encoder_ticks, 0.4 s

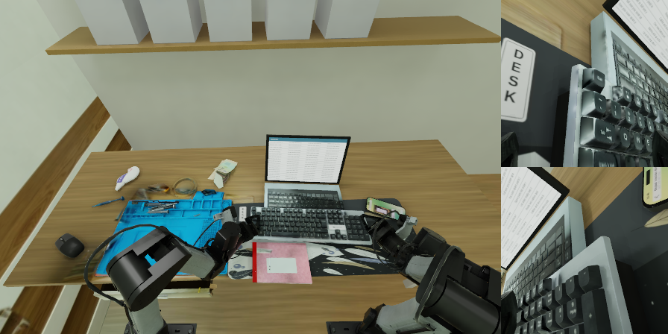R joints -40 91 22 30 -52 24, 320 -401 63, 88 28 -38, -13 -64 -76, 97. L joints -42 106 32 50 -12 -57, 346 34 47, 80 -44 -41, -2 -70 71, 83. Camera -51 12 806, 66 1 -75, -1 -100 -2
1588,3079,2303,2388,1456,2318,97,1574,3258,2411,2612,1914,1402,83

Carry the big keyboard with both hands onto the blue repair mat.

1590,3089,2282,2461,1442,2323,98,1572,3255,2412,2654,1889,1395,84
